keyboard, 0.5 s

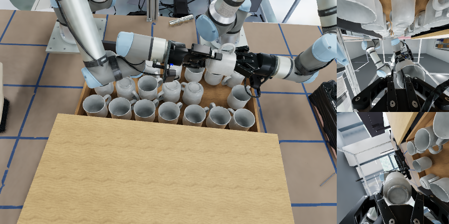R 197 535 502, 99 11 -9, -7 92 38, 76. L 234 544 534, -99 -11 8, -8 -4 -100, 26. Camera 795, 6 87 49, 100 -7 0

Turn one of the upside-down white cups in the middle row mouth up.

R> w1 x40 L> x26
